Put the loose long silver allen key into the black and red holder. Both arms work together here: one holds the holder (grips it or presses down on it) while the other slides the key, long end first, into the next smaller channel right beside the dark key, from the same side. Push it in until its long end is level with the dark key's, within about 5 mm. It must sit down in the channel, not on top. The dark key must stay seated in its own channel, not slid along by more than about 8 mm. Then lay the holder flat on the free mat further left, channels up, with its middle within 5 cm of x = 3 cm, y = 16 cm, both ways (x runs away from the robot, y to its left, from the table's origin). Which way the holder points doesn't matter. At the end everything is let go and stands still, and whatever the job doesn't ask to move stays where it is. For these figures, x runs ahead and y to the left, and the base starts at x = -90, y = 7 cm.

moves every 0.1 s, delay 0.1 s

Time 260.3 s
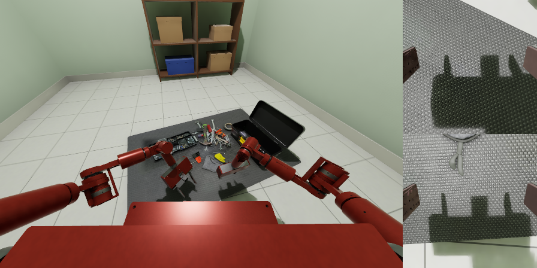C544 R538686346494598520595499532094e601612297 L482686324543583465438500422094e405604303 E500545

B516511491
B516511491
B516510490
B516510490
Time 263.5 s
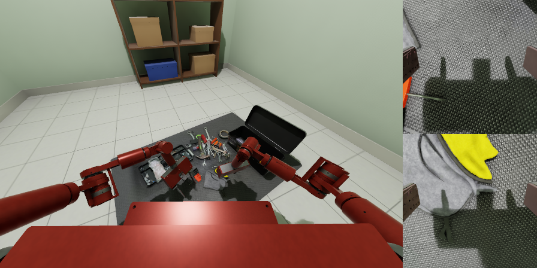C545 R538685345494598520595499532094e601612296 L482686323543583465438500422094e404604302 E500545

B516510491
B516510491
B516510491
B516510490
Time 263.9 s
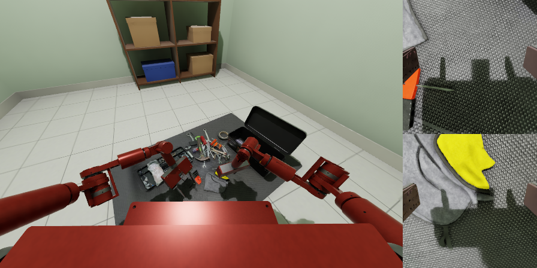C545 R540687346494598520595499532094e604613297 L485688324543583465438500422094e407605303 E500545

B516511491
B516511491
B516511490
B516510491
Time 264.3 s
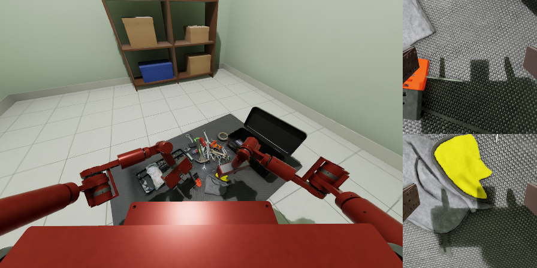C546 R535688345494598520594499533094e599615296 L480689322543583465438500421094e403606301 E500545

B515510491
B515510491
B515510491
B516511490
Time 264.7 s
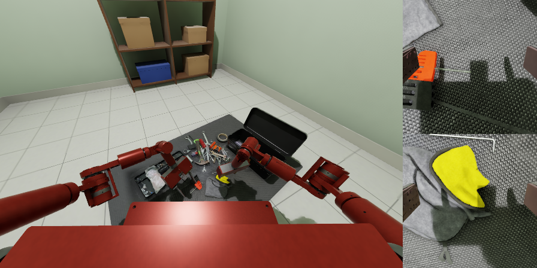C545 R540686344494598520595499532094e603613295 L484687322543583465438500422094e406604302 E500545

B516511490
B516511491
B516510491
B516510491
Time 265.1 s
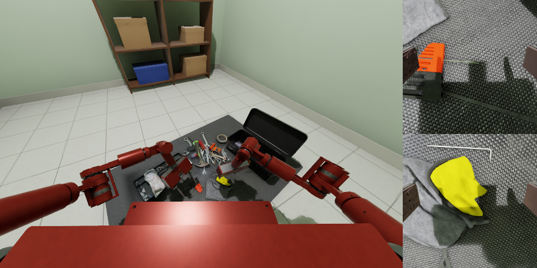C545 R541686344494598520595499532094e604612295 L485686322543583465437500422094e408604302 E500545

B516510491
B516510491
B516511491
B515511490
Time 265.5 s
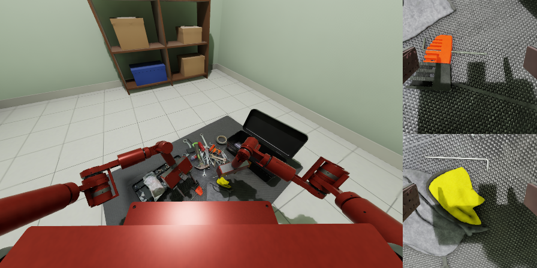C544 R541688346494598520595499532094e604614297 L485688324543583465438500422094e408606303 E500545

B515511490
B515510490
B516510491
B516510491
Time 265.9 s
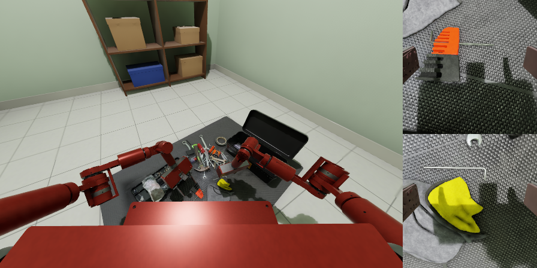C546 R542685340494598520595499532094e605611292 L486686319543583465437500422094e408603299 E500545

B516510491
B516510491
B516510491
B516510491
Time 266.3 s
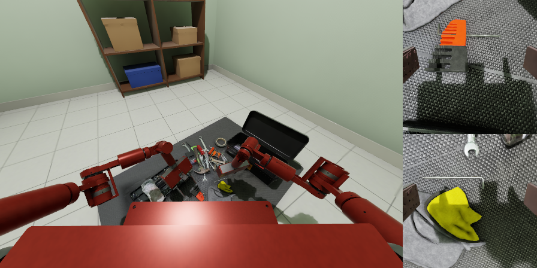C545 R538682346494598520595499532094e602609297 L483683324543583465438500422094e405601304 E500545

B516510490
B516510490
B512508493
B507505496
